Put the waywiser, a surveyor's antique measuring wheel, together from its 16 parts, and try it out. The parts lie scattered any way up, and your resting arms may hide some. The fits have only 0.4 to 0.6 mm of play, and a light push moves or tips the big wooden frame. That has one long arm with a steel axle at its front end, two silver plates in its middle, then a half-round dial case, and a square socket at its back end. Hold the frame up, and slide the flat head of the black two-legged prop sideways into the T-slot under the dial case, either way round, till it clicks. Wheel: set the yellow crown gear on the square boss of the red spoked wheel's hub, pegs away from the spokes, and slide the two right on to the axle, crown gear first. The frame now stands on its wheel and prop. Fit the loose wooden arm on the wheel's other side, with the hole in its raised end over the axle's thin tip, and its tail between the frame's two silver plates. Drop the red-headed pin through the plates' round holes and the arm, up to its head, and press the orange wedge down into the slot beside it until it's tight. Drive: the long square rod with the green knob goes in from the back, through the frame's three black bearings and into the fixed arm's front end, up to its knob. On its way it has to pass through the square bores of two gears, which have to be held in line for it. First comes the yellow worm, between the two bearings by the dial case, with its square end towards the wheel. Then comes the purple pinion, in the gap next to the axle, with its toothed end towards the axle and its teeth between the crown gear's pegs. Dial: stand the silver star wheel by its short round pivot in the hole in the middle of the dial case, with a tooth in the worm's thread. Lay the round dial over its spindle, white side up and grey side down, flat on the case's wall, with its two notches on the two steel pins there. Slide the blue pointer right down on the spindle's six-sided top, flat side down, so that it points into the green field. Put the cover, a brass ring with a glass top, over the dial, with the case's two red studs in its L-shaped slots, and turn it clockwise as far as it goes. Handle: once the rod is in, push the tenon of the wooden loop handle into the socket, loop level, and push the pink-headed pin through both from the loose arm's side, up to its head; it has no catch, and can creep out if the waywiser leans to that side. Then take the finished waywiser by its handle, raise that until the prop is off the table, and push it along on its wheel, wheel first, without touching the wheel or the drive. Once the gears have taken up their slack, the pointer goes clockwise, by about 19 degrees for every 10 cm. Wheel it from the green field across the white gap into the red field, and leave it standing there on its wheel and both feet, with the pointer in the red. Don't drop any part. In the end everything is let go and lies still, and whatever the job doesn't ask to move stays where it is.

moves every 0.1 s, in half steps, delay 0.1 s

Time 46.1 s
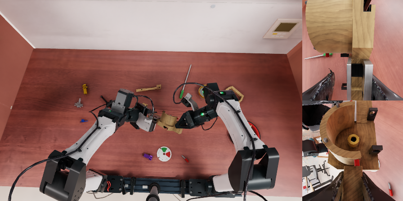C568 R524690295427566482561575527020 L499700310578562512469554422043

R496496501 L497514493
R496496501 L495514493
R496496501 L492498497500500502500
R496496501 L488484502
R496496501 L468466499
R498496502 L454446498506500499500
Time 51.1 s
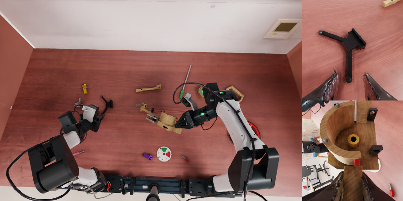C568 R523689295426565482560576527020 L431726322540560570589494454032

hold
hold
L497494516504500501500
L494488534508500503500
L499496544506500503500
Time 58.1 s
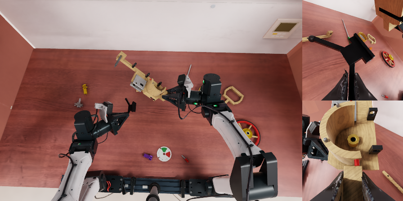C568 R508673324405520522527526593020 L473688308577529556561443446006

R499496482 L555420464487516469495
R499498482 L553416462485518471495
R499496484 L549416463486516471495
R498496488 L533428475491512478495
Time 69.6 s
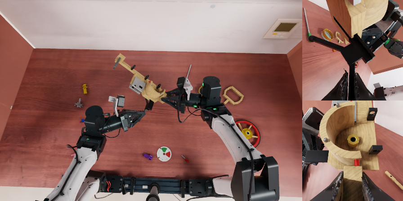C568 R508672322404520522527526593020 L490673305591515538534420450007

hold
L503502509
L506504513
L506504513
L505506519
R496498497 L506506523
R496498497 L506504523
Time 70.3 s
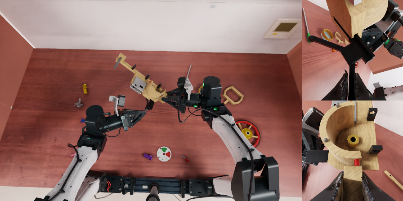C568 R508672322405520523528526592020 L490673305592514537533421449007

R497496495 L506504525
R495494495 L505502529498496502494
R495494495 L505502529
R493494493500494502490 L504502527498496502494
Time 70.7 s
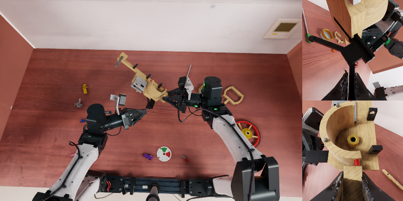C568 R509673323406521525530526592020 L491674307592514536532420449007

R491492490500492502490 L502500525498494502494
R491492490500492502490 L502500523497494504494
R491492490502492502490 L502500523497494504494
R489490490502492502490 L502498523500494502494
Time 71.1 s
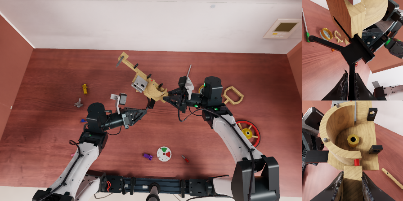C568 R510673323406521526531527591020 L491674307593514535531419450007

R489490490502492502490 L501498520502492502495
R487488490504492503490 L499498518502492502495
R487488490504492503490 L499498518502492502494
R488488488502492502490 L499498518502492502494
R488488488502492502490 L499498518502492502495
R487488490504492503490 L499498518502492502495
R488488488504492503490 L499498518502492502495
R488488488502492502490 L499498518502492502495
R488488488502492502490 L499498518502492502495
R487488490504492503490 L499498518502492502495
R487488490504492503490 L499498516502492502495
R488488488502492502490 L498498510502494502495
R488488488502492502490 L497498504502496502495
R487488490504492503490 L496498499
R487488490504492503490 L492496497
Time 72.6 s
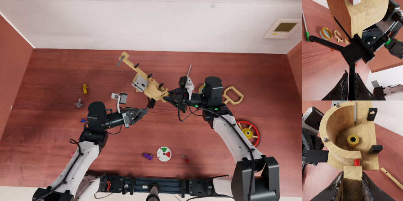C568 R510674323406521526531527591020 L491674307593515534531419450007

R487490490504492503490 L489494494502494502495
R489490492504494503490 L487494492504494503495
R493492495 L488496496504494501495
R496496497 L492500499504494501495
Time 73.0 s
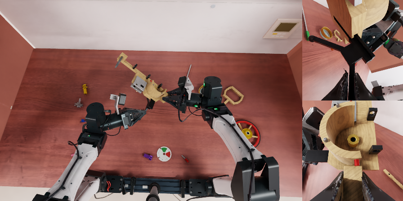C568 R509672322405520523528527592020 L491672306592515535532419450007

L494504499
L494506501
L494506501
L496506501
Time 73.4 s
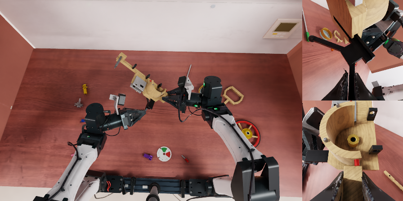C568 R508672322405519523528527592020 L490672306592515536532419450007

L496506501
L494506501
L496506501
L496506501
L498506502
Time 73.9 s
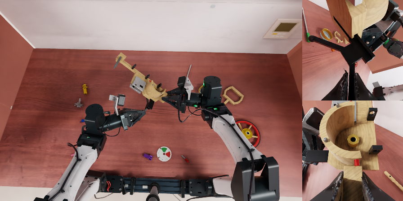C568 R508672322405519523527526592020 L490672305592514537533420449007

R502504500 L498506502
R502504500 L498506502
R502504500 L500506502
R504504501 L500506502
R504504501 L500506502
R502504500 L498504502
L498504502
R502504500 L500504502
R502504500 L500504502
R502504500 L500504502
R502504500 L500502498
L501500492
L499498494
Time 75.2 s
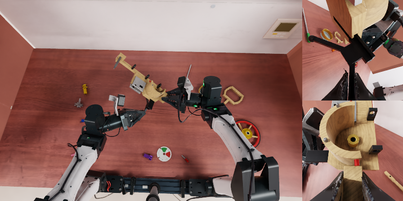C568 R508672322405519523527526593020 L490673305592514537533420449007

L499498496
R504502503
R504500503
R504500503
R504500503
R504500503
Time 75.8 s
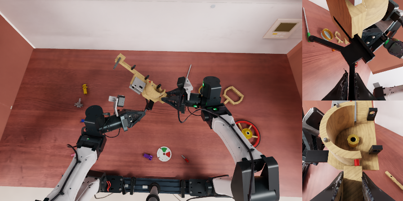C568 R508672321404519522527527593020 L490672305592515538533420450007

R504500503
R503500505
R504500503
R504500503
R504500503
R504500503
R504500503 L495504507500498502495
R504500503 L487510516498494502495
R504500503 L495500519500496502495
R503500505 L502490523504498501495
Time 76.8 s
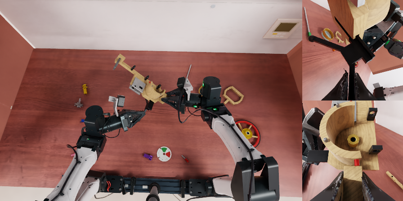C568 R508672321404519521526527593020 L490673305591515538534420451007

R503498507 L503490529
R503496507 L505490531
R503498507 L505490529504500501495
R501496504 L503490529
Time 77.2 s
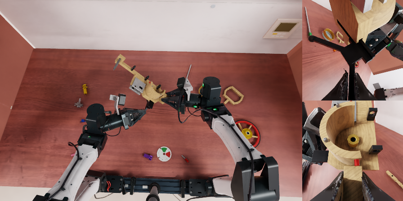C568 R508673321404519522527527592020 L491674307591516538534419452007

R501496504 L503490529
R499496504 L503490529
R500496502 L501494520
R500496502 L498496510
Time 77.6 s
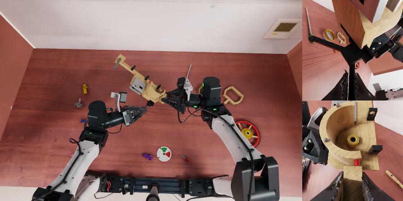C568 R508673321404520522527527592020 L491674310591516538534419452007

R500496502 L497498504504500501495
R500496502 L497498504
R500496502 L497498504
R500496502 L497498504
R500496502 L497498504
R500496502 L497498504
R500496502 L497498504
R502496502
hold
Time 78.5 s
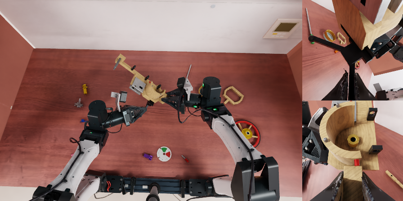C568 R508672321404520522527527592020 L491674310591516538534420451007

hold
hold
L500500502500500500519
L500500502500498500519
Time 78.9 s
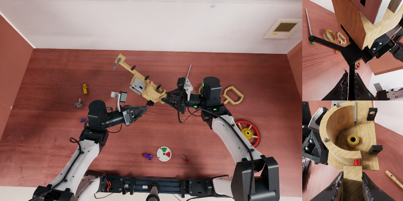C568 R508672321404519522527527593020 L491674310591516538535420451011

L500498500500500500513
R499504504 L508494491
R499504504 L508494491
R499504504 L505496493
R501504504 L509506493497498493500
R501504504 L511516492492492487500
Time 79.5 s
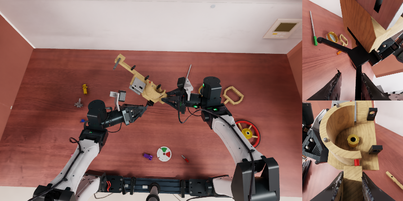C568 R508672321404519522526526593020 L490674311590516541536421451024

R499506504 L510524491486492488500
R500508502 L509528497480488487500
R500508502 L509518508485484483500
R500508502 L511516510485478479500
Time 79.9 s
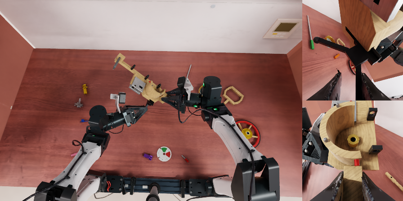C568 R508671321404519522526526593020 L492674311589507545532419450024

R500508502 L510520512480476476500
R502508502 L506512513483482483500
R502508502 L501500516487488490500
R502508502 L498498510493492495500
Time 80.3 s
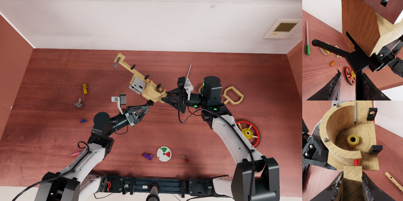C568 R508671321404519522526526593020 L494675313585502552529415455024

R500508500 L499498506497496495500
R500506500 L499496506
R500506500 L501500504
R500506500
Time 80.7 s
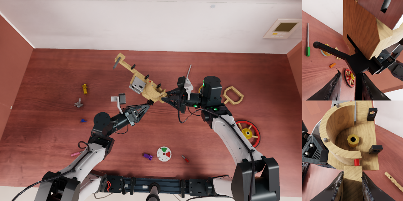C568 R508671321404519522527526593020 L494674314584501554529415457024

R500506500
R500506500
R500506500
R500504500
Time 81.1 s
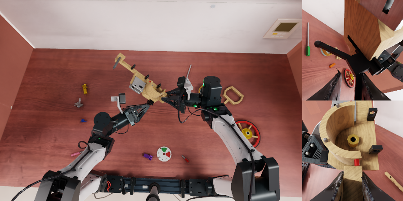C568 R508671322404519522527526593020 L494674314584501554528414458024

R500504498
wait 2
L503486509506502501500
L505474517512506500500
L507476530512504500500
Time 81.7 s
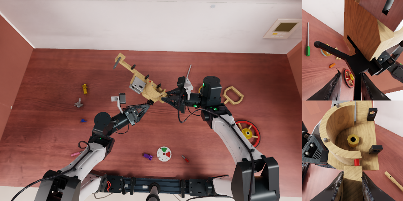C568 R508672322405519523527526593020 L494674315584501554528414458024

L506480536512504500500
L507488534510502502500
L507492534508502501500
L504492525508502501500
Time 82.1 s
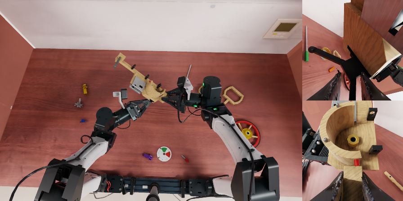C568 R508672322405519523527526593020 L496674320584499554527415456024

L500494522506502503500
L499496520506502503500
L498496522506502503500
L498502514
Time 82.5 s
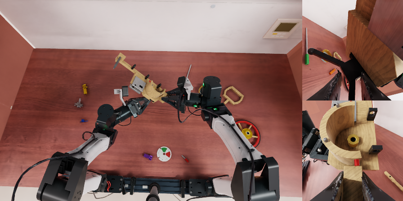C568 R508672322405519523528526593020 L496674322584499554527415456024

L499502506504502503500
L498508502500500502500
L498510500
L498510500
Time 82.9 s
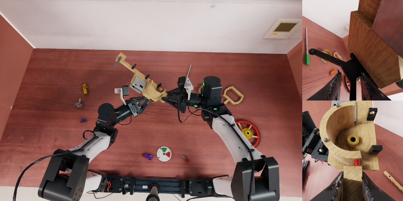C568 R508672322405519523528526592020 L496674323585499553527415455024

L498510500
L498510500
L498510500
L498508500
L498508500
